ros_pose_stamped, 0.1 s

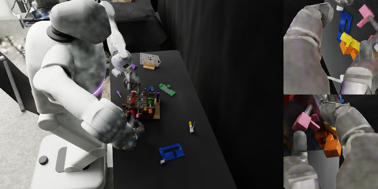R 300 -133 124, -11 97 -22, -44 15 89, 30, tips -47 -75 198, -44 -113 198, -24 -78 97, -5 -82 91, 16 -87 80. L 299 0 178, -26 -87 -42, 55 22 -80, 48, tips -50 67 199, -48 124 199, -25 77 99, -5 79 94, 14 83 85. Camera 259 -829 1058, 8 68 -73, 99 -12 0
right_pose: {position: {x: 0.2998, y: -0.1328, z: 0.1237}, orientation: {x: -0.209, y: 0.752, z: 0.617, w: 0.100}}
right_gripper: {position: 0.0305}
right_thumb: {thumb_x: -0.0470, thumb_y: -0.0753, thumb_z: 0.1976}
right_index: {index_x: -0.0440, index_y: -0.1133, index_z: 0.1980}
right_middle: {middle_x: -0.0243, middle_y: -0.0778, middle_z: 0.0966}
right_ring: {ring_x: -0.0045, ring_y: -0.0817, ring_z: 0.0914}
right_little: {little_x: 0.0162, little_y: -0.0873, little_z: 0.0805}
left_pose: {position: {x: 0.2988, y: -0.0001, z: 0.1779}, orientation: {x: 0.319, y: 0.779, z: -0.537, w: 0.053}}
left_gripper: {position: 0.0480}
left_thumb: {thumb_x: -0.0496, thumb_y: 0.0668, thumb_z: 0.1989}
left_index: {index_x: -0.0481, index_y: 0.1241, index_z: 0.1990}
left_middle: {middle_x: -0.0253, middle_y: 0.0768, middle_z: 0.0994}
left_ring: {ring_x: -0.0053, ring_y: 0.0792, ring_z: 0.0940}
left_little: {little_x: 0.0137, little_y: 0.0828, little_z: 0.0846}

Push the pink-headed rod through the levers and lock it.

right_pose: {position: {x: 0.2989, y: -0.1340, z: 0.1257}, orientation: {x: -0.281, y: 0.741, z: 0.604, w: 0.086}}
right_gripper: {position: 0.0332}
right_thumb: {thumb_x: -0.0469, thumb_y: -0.0754, thumb_z: 0.1976}
right_index: {index_x: -0.0439, index_y: -0.1131, index_z: 0.1979}
left_pose: {position: {x: 0.2988, y: 0.0000, z: 0.1780}, orientation: {x: 0.319, y: 0.779, z: -0.537, w: 0.053}}
left_gripper: {position: 0.0493}
left_thumb: {thumb_x: -0.0496, thumb_y: 0.0670, thumb_z: 0.1989}
left_index: {index_x: -0.0479, index_y: 0.1235, index_z: 0.1989}
